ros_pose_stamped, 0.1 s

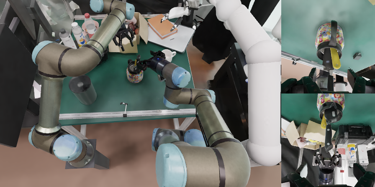R 445 -79 325, 77 47 -44, -53 85 -3, 88. L 595 11 235, -60 -34 -72, 53 -85 -4, 64. Camera -159 -33 1054, 46 -2 -89, -5 -100 0
right_pose: {position: {x: 0.4453, y: -0.0794, z: 0.3252}, orientation: {x: -0.241, y: 0.813, z: 0.135, w: 0.512}}
right_gripper: {position: 0.0876}
left_pose: {position: {x: 0.5954, y: 0.0113, z: 0.2348}, orientation: {x: 0.890, y: 0.261, z: -0.364, w: 0.086}}
left_gripper: {position: 0.0637}

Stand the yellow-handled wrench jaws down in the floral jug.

right_pose: {position: {x: 0.4453, y: -0.0794, z: 0.3255}, orientation: {x: -0.241, y: 0.813, z: 0.135, w: 0.512}}
right_gripper: {position: 0.0873}
left_pose: {position: {x: 0.6084, y: 0.0191, z: 0.2677}, orientation: {x: 0.891, y: 0.261, z: -0.362, w: 0.086}}
left_gripper: {position: 0.0872}
